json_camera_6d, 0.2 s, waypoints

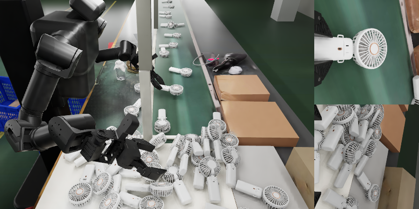R 18 199 811, 77 31 56, 35 54 -77, 108. L 29 -119 1541, 64 75 18, -39 51 -76, 38. Camera 804, 0 -83 -56
{"right": {"position": [0.018, 0.199, 0.811], "rotation": [0.542, -0.784, -0.303, 0.348, 0.538, -0.768], "gripper": 0.108}, "left": {"position": [0.029, -0.119, 1.541], "rotation": [0.663, -0.419, -0.620, -0.391, 0.513, -0.764], "gripper": 0.038}}

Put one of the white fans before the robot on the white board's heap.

{"right": {"position": [0.018, 0.199, 0.811], "rotation": [0.542, -0.784, -0.303, 0.348, 0.538, -0.768], "gripper": 0.108}, "left": {"position": [0.039, -0.119, 1.505], "rotation": [0.636, -0.397, -0.662, -0.455, 0.499, -0.737], "gripper": 0.000}}
